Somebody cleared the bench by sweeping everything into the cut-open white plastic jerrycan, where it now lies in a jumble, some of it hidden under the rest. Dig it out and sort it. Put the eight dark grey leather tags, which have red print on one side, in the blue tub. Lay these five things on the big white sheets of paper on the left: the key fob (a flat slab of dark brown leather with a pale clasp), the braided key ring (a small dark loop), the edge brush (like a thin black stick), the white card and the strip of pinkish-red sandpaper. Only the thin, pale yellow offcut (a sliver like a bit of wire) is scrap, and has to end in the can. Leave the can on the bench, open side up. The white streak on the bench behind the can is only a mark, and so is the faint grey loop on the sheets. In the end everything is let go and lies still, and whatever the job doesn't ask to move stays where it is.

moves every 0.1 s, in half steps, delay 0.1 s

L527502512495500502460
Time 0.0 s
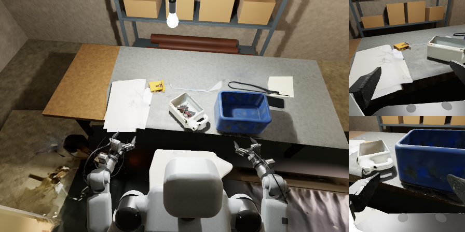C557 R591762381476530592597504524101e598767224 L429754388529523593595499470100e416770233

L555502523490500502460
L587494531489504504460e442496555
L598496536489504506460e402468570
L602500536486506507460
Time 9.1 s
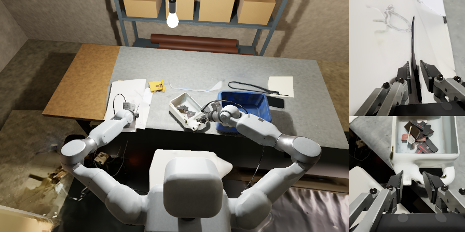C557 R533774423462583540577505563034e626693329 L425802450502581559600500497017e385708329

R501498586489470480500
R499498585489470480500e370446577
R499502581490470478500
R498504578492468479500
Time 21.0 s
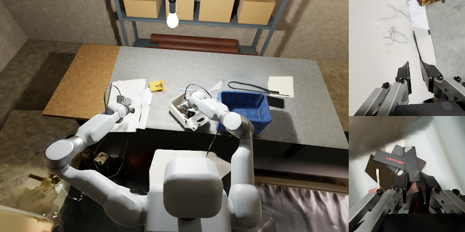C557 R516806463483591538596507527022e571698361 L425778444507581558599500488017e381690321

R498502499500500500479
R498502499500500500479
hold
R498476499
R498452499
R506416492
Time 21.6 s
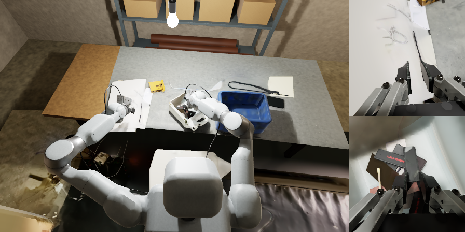C557 R515804462483591537596507527022e572696361 L425778444507581558599500488017e381690321

R517396481
R539400467e575436470
R557414456e588440461
R575436446
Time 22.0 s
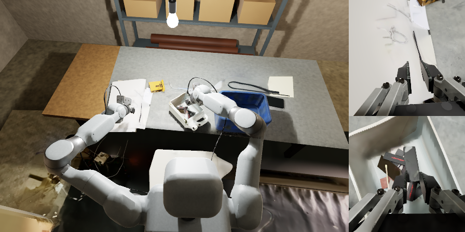C557 R522785458483591538596506526022e581684356 L425778444507581558599500488017e381690321

R580446444
R569464454
R551474464
R521488479e511472481
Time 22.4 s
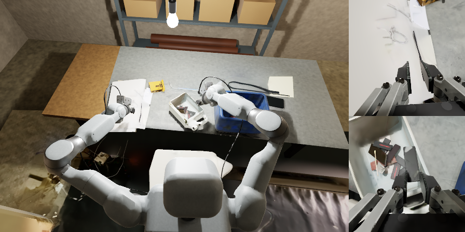C557 R536776449483591538596507526022e597676348 L425778444507581558599500488017e381690321

R508496493e496480494
hold
hold
hold
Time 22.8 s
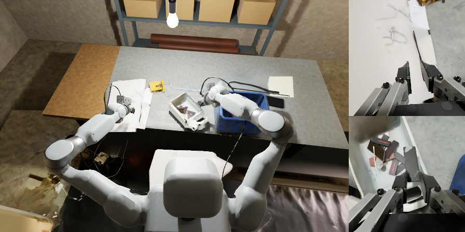C557 R538775447483591537596507527021e598672346 L425778444507581558599500488017e381690321

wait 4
R519480502500498500490
R540462505503496499490
R574436512507494499490
R590424510506492501490e496422454
R604416512505494498490e484414453
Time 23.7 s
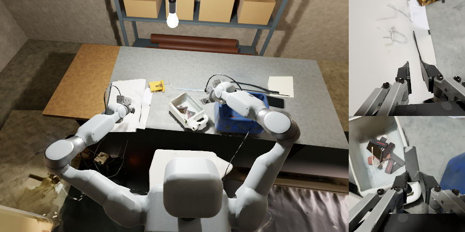C557 R546766448480590538594507532021e601667341 L425778444507581558599500488017e381690321

R615414517508494493490
R617420518509494495490
R618428516507494499490
R629452517503496497490e509492484
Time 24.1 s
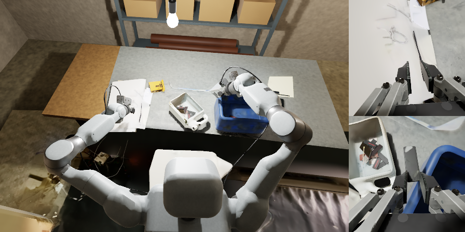C557 R567751450479589541592504539021e601656334 L425778444507581558599500488017e381690321

R632472518502496496490e507506499
R611532517498496495490
R586584515496498494490
R549624504492496494490
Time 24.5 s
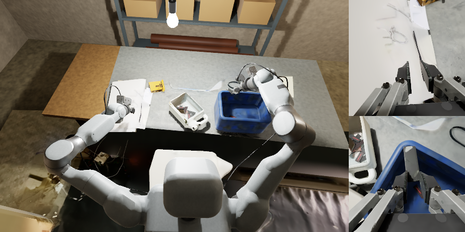C557 R589750453479589540590501544021e603659334 L425778444507581558599500488017e381690321

R526630501494498495490
R511632500494498495490
R503632497491498496490e481564546
R502626501491498496490e479566546
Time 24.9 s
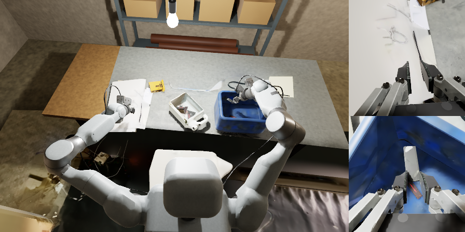C557 R593776453481592535589500546021e603670342 L425778444507581558599500488017e381690321

R504620500494498495490
R504594500
R502568501
R502532505500500500514
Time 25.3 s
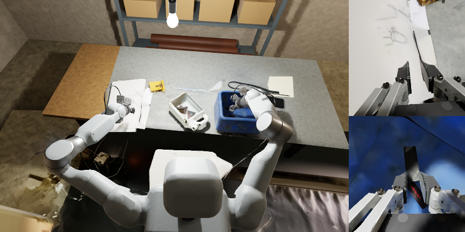C557 R593797452483593532588500547021e600682349 L425778444507581558599500488017e381690321

R501510503500500500514
R501498503500500500512
R501498503500500500505
R501498503
